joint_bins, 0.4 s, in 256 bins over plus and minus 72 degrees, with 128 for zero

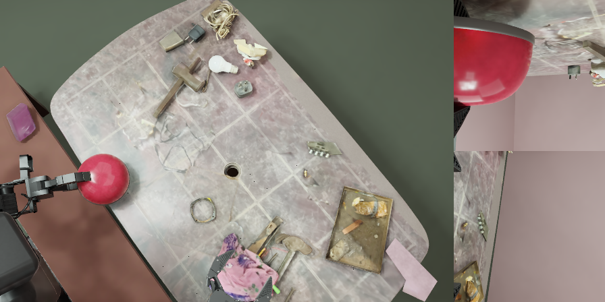R joints 3 -10 -33 -148 -8 67 43, 485 -333 260, 92 28 -26, 29 -96 -1, 108. L joints 16 68 -79 -143 105 -64 -22, 255 146 103, 90 -41 -16, 13 -10 99, 82. Camera 417 -301 1476, 15 19 -97, 79 -61 0

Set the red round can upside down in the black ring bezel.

128 128 128 128 128 128 128 255 119 143 127 124 100 139 165 97
